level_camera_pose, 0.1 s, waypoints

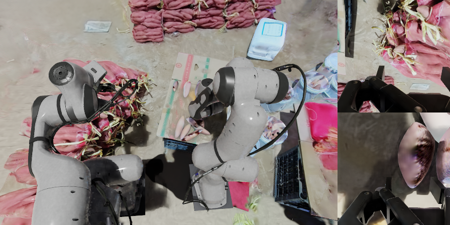R 195 1105 579, 0 100 1, -92 0 -38, 63. L -307 710 493, -4 89 45, -100 -2 -6, 89. Camera 1138, 0 88 47, 100 0 0
R549776395500600501408500462063 L423677373496589545400498494089

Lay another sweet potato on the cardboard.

R548782395500600500407500463063
